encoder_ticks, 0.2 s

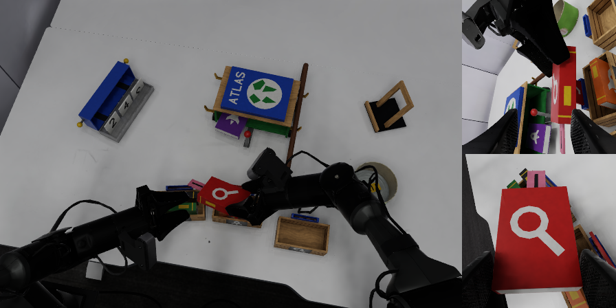R joints 25 101 -58 64 51 -78, 266 -11 145, -5 76 -64, 85 -30 -43, 62. L joints -28 67 -11 39 -39 43, 218 93 183, 57 -76 -31, -51 -3 -86, 41. Camera 30 -37 944, 38 7 -92, 19 -98 0
2332,3201,1392,2782,2625,1155,62,1732,2813,1920,2492,1604,2532,41

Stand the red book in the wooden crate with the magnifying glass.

2332,3165,1390,2794,2649,1152,20,1706,2796,1943,2456,1597,2571,41
